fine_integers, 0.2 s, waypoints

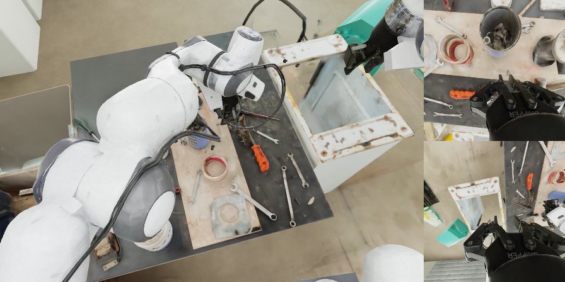R 541 -423 335, 17 -1 -99, 1 100 -1, 49. L 600 -89 66, -9 17 -98, 97 23 -5, 24. Camera 117 8 843, 46 -6 -89, -12 -99 0
54069,-42311,33490,69,29696,-105,4859,60005,-8941,6619,-18445,-23181,-1223,2406

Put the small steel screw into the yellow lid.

54071,-42329,33508,65,29688,-91,4784,61008,-8958,5847,-18190,-23346,-1879,2392
